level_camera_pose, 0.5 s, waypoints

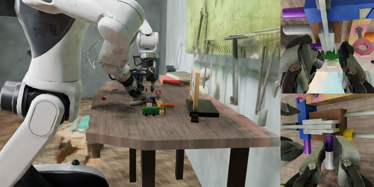R 6 287 1095, 51 74 45, -1 52 -85, 11. L 34 263 1141, -2 96 -28, 100 0 -4, 36. Camera 336, 0 24 97, 100 0 0
R502572524551574545499552415011 L509566535498596472600500496036

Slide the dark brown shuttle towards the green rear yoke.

R502572524551574545499552415000 L509571535502595470600499502037
